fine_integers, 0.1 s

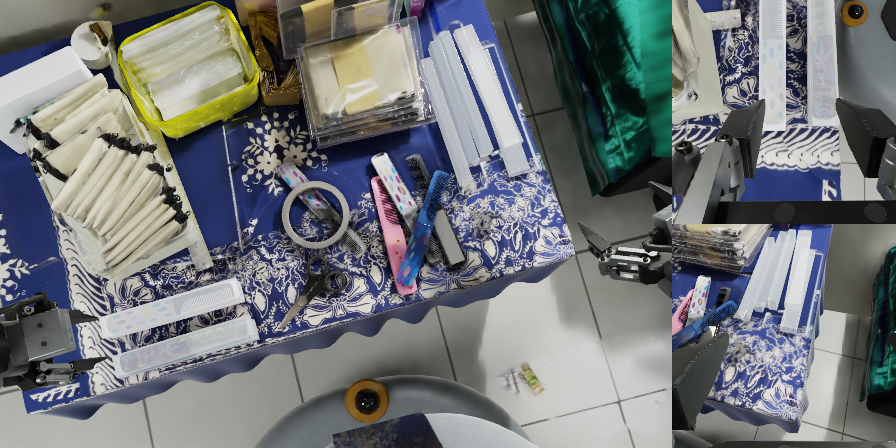R 290 -333 190, 76 23 -61, 27 -96 -2, 98. L 288 308 123, 2 -53 -85, -100 -5 1, 49. Camera 157 37 1153, 19 -5 -98, -24 -97 0
28959,-33294,18976,-26754,-3508,-13130,9840,28755,30763,12261,19568,-18563,5581,4923

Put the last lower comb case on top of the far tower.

done
